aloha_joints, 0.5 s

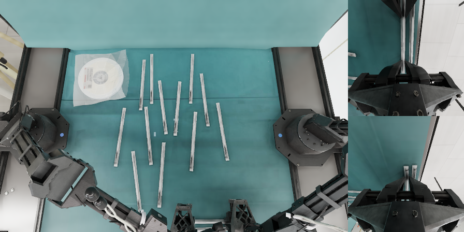R joints 51 18 27 -16 38 -118, -279 -188 14, 0 21 -98, -100 -1 0, 7. L joints -33 54 -41 12 69 -36, -281 -58 15, 10 -21 -97, -99 -1 -10, 7. Camera -156 -16 796, 29 1 -96, 1 -100 -1
[-0.574, 0.950, -0.712, 0.212, 1.212, -0.632, 0.11, 0.883, 0.322, 0.471, -0.274, 0.660, -2.056, 0.11]

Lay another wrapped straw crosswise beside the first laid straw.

[-0.574, 0.951, -0.716, 0.212, 1.217, -0.633, 0.33, 0.882, 0.321, 0.474, -0.263, 0.657, -2.059, 0.33]
